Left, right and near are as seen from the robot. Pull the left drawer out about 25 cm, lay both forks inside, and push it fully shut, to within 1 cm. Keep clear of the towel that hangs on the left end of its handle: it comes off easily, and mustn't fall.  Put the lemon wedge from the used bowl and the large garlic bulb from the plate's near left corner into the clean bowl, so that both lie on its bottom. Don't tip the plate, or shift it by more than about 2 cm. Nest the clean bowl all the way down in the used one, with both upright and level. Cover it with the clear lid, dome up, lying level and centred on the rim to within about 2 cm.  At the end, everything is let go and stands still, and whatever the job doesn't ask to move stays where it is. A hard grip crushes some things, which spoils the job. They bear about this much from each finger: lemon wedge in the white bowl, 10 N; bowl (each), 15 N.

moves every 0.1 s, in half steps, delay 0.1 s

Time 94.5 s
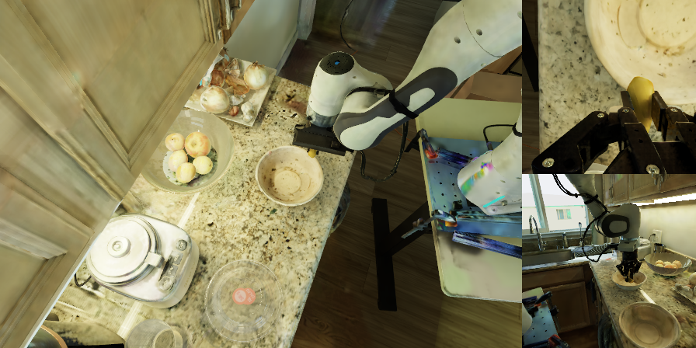C563 R534718384500600498403500525023e615572357

R535496576504474500500
R535494579504472500500
R536494583504470500500
R540494590503468501500
R534496577503474501500
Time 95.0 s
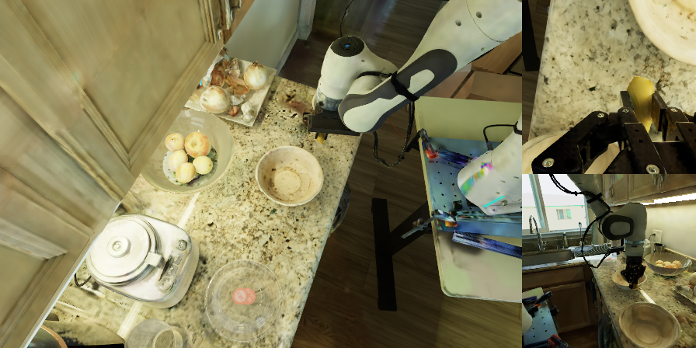C563 R541718397500600499400500509023e617571361

R535496579503472501500
R536496581503470501500
R538496586503468501500
R531496572503474501500
R533498575503474501500
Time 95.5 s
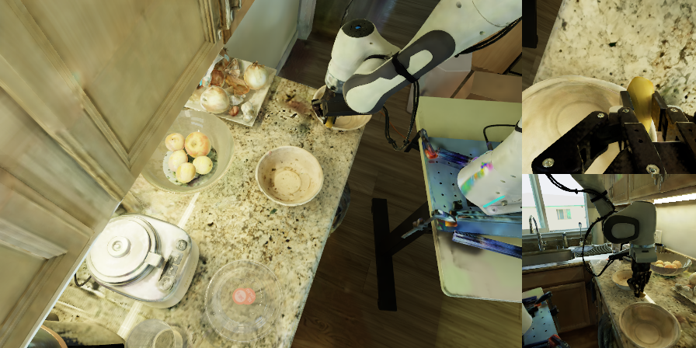C563 R549718411500600499400500493023e618570366

R534502577503472501500
R538506586502470499500
R530506570502476499500
R520534555502482499500
R509558538502486499500
